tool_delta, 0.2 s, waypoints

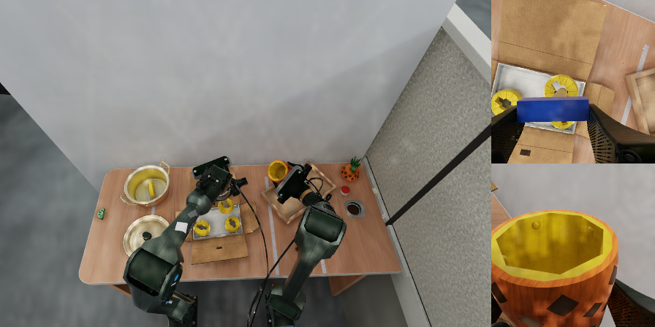R 140 896 562, -47 34 82, 60 -55 57, 82. L -74 817 430, -1 95 30, 92 -11 37, 56. Camera 1001, 0 83 56, 100 0 0

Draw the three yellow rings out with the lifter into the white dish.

R500500500500500500478 L498484509505500507484
